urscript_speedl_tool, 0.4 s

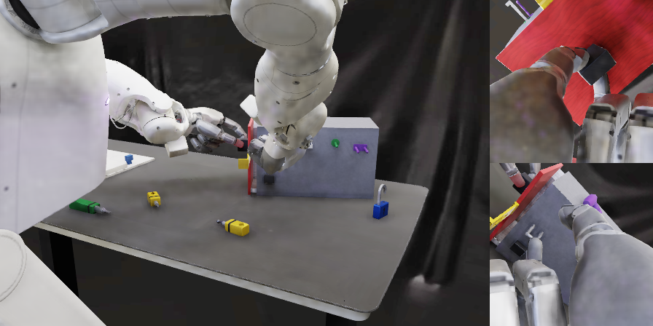R 50 230 936, -35 0 94, 0 -100 0, 33, tips -45 -78 197, -41 -118 196, -23 -77 97, -3 -80 91, 15 -86 82. L -7 281 1091, 81 55 -19, 17 9 98, 17, tips -40 86 195, -40 111 195, -20 77 100, 0 78 93, 19 82 85. Camera 397, 0 29 96, 100 0 0

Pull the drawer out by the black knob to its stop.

speedl(in_tool([0.000, 0.000, 0.000, 0.00, 0.00, 0.00]), a=5) # right
rq_move(157) # right
set_thumb([0.000, 0.000, 0.000]) # right
set_index([0.000, 0.000, 0.000]) # right
set_middle([0.000, 0.000, 0.000]) # right
set_ring([0.000, 0.000, 0.000]) # right
set_little([0.000, 0.000, 0.000]) # right
speedl(in_tool([0.028, -0.004, -0.039, 0.00, 0.00, 0.00]), a=5) # left
rq_move(240) # left
set_thumb([0.000, 0.000, 0.000]) # left
set_index([0.000, 0.000, 0.000]) # left
set_middle([0.000, 0.000, 0.000]) # left
set_ring([0.000, 0.000, 0.000]) # left
set_little([0.000, 0.000, 0.000]) # left
